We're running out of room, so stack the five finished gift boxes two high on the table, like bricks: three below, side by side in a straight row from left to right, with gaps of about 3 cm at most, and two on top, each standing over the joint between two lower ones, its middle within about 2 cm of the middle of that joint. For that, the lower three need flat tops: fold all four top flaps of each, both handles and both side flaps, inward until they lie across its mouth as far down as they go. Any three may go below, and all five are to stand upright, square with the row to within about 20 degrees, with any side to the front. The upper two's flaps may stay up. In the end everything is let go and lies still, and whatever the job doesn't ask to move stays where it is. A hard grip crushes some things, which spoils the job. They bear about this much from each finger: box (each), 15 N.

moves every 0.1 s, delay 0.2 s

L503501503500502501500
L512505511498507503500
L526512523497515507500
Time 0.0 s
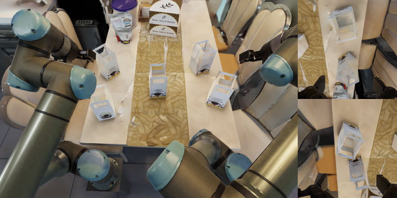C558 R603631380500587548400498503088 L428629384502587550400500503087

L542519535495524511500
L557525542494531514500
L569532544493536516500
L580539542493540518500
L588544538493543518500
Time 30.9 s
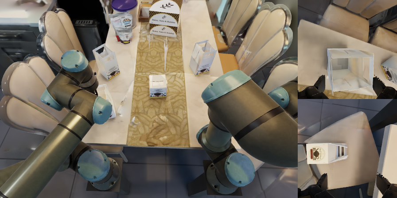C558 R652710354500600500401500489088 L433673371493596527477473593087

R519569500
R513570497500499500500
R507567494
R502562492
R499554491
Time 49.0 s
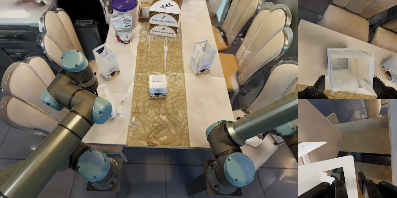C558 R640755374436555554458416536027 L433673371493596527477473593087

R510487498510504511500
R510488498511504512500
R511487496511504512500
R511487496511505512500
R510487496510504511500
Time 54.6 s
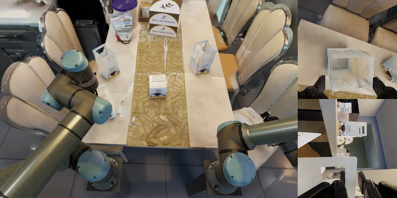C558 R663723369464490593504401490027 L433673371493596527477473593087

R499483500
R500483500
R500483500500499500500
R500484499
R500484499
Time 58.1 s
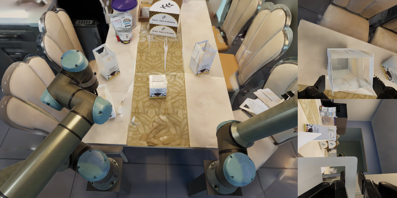C558 R662670369459488590505401489027 L433673371493596527477473593087

R490487500501496500500
R488489500501495500500
R488488500501495500500
R489489500501495501500
R487493500501495501500
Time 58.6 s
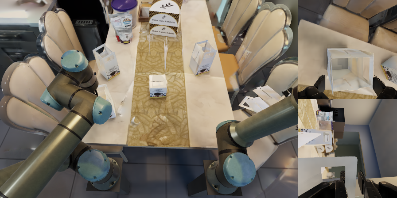C558 R658665369454487588506401488027 L433673371493596527477473593087

R485497500501496501500
R483499500500495500500
R482499500500495500500
R482500500500495500500
R482500500500495500500
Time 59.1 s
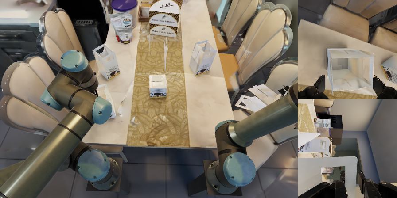C558 R652662370447486584507401488027 L433673371493596527477473593087

R484500500500495500500
R484499500500495500500
R484500499500495501500
R483500499500495500500
R483500499500495500500
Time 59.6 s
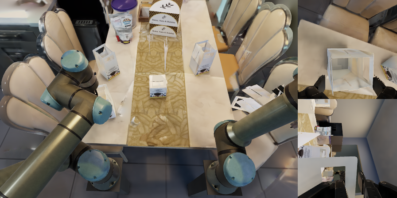C558 R644662370441485579509401488027 L433673371493596527477473593087

R482499500501495500500
R482500500500495501500
R483500500500495501500
R484500500500496500500
R484499500500495500500
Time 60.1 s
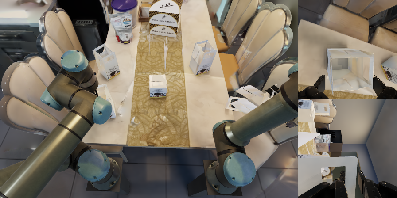C558 R637662370436485575510401489027 L433673371493596527477473593087

R483500499500495500500
R483500499500495500500
R483500499500495500500
R483499500500495500500
R483500500500495501500
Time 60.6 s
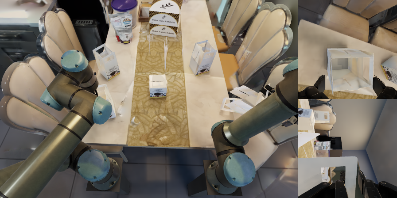C558 R629662370430485570511401489027 L433673371493596527477473593087

R483500499500496501500
R483500499500496500500
R483500498500495500500
R483501499500495500500
R483501498500495500500
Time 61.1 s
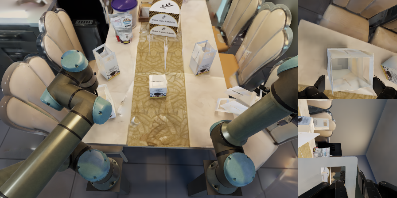C558 R622661370426484565512401490027 L433673371493596527477473593087

R483501499500496500500
R483500498500495500500
R483500498500495501500
R483500498500495500500
R483501499500495500500
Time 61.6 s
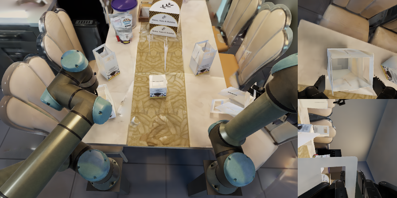C558 R614661370421484559513401490027 L433673371493596527477473593087

R483501499500495500500
R483501498500495501500
R483500498500496501500
R483500498500496500500
R483500499500495500500
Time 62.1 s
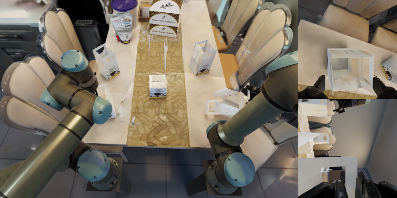C558 R607661370417483553514401491027 L433673371493596527477473593087

R483501498500495500500
R483501498500495500500
R483501498500496500500
R483500499500495500500
R484500499500495501500
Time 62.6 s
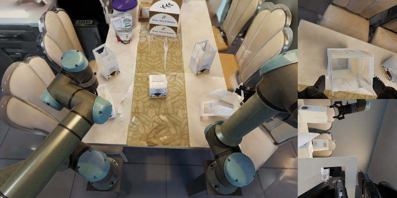C558 R599661369413484547514401492027 L433673371493596527477473593087

R484500498500495500500
R484500498500496500500
R483500498500496500500
R483501498500495501500
R483501498500495501500
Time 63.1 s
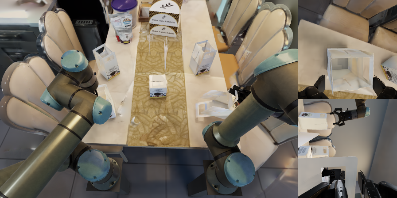C558 R592661369410483541515401493027 L433673371493596527477473593087

R483501498500495500500
R483500499500496500500
R483500499500495500500
R483500499500495500500
R483500498500495500500
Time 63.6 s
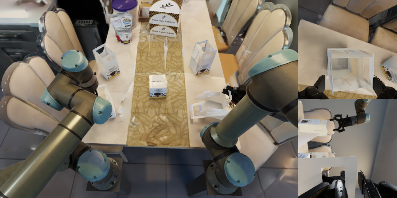C558 R584661369408483534516401494027 L433673371493596527477473593087

R484500498500496500500
R484501498500496501500
R483501499500495500500
R483501499500495500500
R483500499500496500500
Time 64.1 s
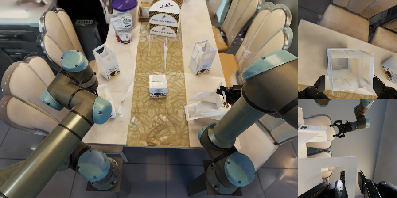C558 R577661368405483528517402495027 L433673371493596527477473593087

R484501498500497501500
R484501498500496501500
R484501498500496501500
R484501498499496500500
R484501498499497500500
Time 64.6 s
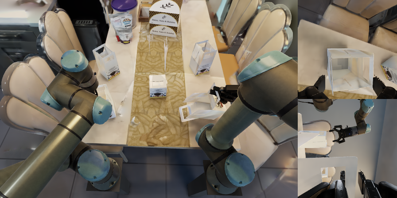C558 R569662368404482521517402496027 L433673371493596527477473593087

R483502498500497500500
R483502498500497500500
R483502498500496500500
R484501498500496500500
R484501498500496501500
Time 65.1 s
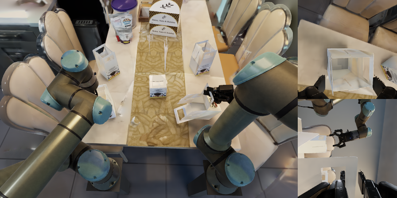C558 R562662367403482517517402497027 L433673371493596527477473593087

R484501498500497501500
R483502498499497501500
R483502498500497500500
R483501498500496500500
R484501498500496500500
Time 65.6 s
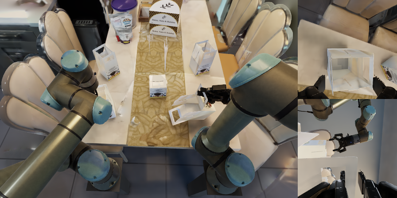C558 R554662367402482511518402498027 L433673371493596527477473593087

R484501498500496501500
R484502498500497501500
R483501498500497501500
R484501498499497500500
R484501498499496500500 L500500500500500500460
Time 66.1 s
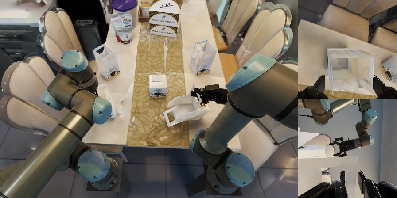C558 R547663366402481506519402499027 L433673371493596527477473593087

R484502498500496500500 L500500500500500500460
R484502498500496501500 L500500500500500500460
R484501498500497501500 L500500500500500500460
R484501499499497501500 L500500500500500500467
R483501499500496500500 L500500500500500500476
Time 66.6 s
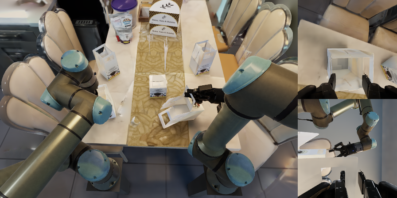C558 R539663365402480500520402500027 L433673371493596527477473593044

R484502499500496500500 L500500500500500500492
R484501498500496500500
R484501498500497501500
R484501498500496501500
R484502499500497500500
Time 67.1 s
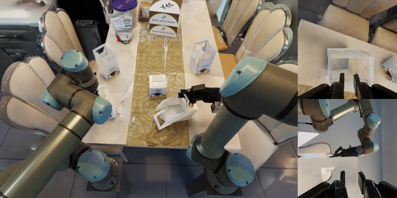C558 R532664365402480494520402501027 L433673371493596527477473593019

R484502499499496500500
R484501498499497500500
R485501498500497501500
R490501499
R491501500500498500500
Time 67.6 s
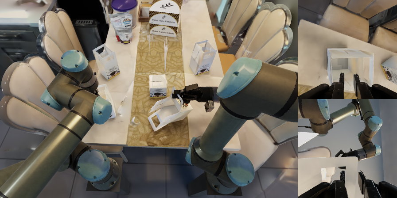C558 R525664364403480490520402502027 L433673371493596527477473593019

R491501499499498500500
R489501499499497500500
R491501499
R492501500500498500500
R493501499
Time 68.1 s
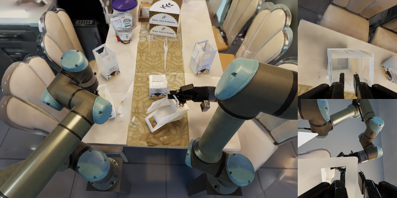C558 R520664364403480486520402503027 L433673371493596527477473593019

R493501500500498500500
R494501500
R495501500
R496501499500499501500
R496501499
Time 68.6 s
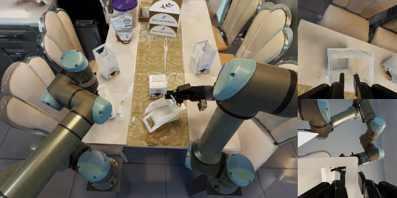C558 R517665364403480484520402503027 L433673371493596527477473593019

R496501500
R496501500499499500500
R497501500
R497501500
R498500500
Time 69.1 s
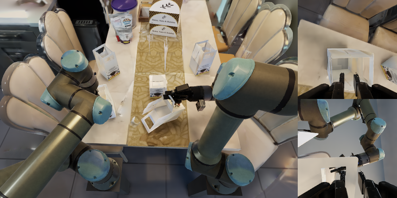C558 R516665363404479483521402503027 L433673371493596527477473593019

R497501500500499500500
R497501500
R497501500
R498501500
R498500500
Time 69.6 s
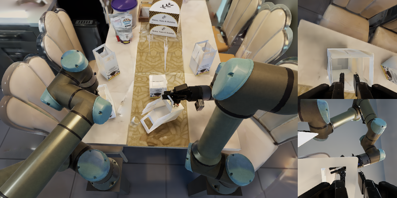C558 R514665363404479482520402504027 L433673371493596527477473593019

R497501500500499500500
R497501500
R498501501
hold
hold
